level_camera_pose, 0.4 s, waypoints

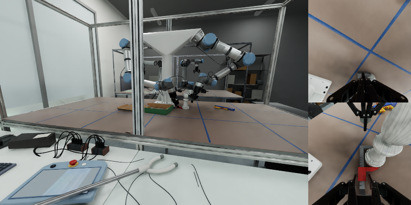R 249 320 1389, 37 92 10, 26 0 -97, 40. L 418 276 1423, -37 92 -10, 26 0 -96, 0. Camera 341, 0 20 98, 100 0 0
R562580597537592510526500403040 L605569606463592490526500404000

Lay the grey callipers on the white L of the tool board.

R555580595535593510526501403040
